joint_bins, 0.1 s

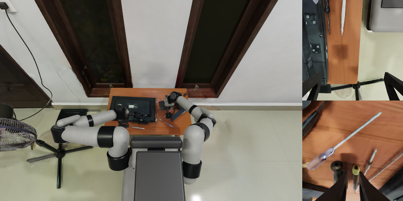R joints -40 27 -51 -80 -89 -52 -43, 494 -90 28, 25 4 -97, -20 98 -1, 17. L joints -54 74 -74 -140 -6 57 -58, 304 193 154, -1 1 -100, -100 -2 1, 89. Camera -192 20 1191, 54 0 -84, 1 -100 1

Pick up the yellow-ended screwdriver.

129 127 128 129 127 128 129 50 128 128 128 128 128 128 128 253
